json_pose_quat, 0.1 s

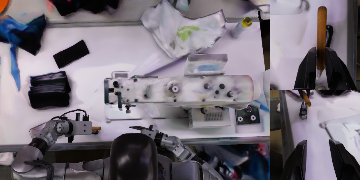R 117 23 59, 24 91 -33, 97 -26 -1, 29. L 132 206 53, -1 -45 -89, -100 1 0, 11. Camera 125 8 1104, 15 0 -99, 0 -100 0
{"right": {"position": [0.117, 0.023, 0.059], "rotation": [0.355, -0.650, -0.493, -0.456], "gripper": 0.029}, "left": {"position": [0.132, 0.206, 0.053], "rotation": [0.167, 0.684, -0.691, 0.164], "gripper": 0.011}}

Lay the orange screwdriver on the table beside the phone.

{"right": {"position": [0.120, 0.021, 0.062], "rotation": [0.353, -0.651, -0.489, -0.462], "gripper": 0.030}, "left": {"position": [0.135, 0.251, 0.057], "rotation": [0.138, 0.766, -0.596, 0.198], "gripper": 0.000}}
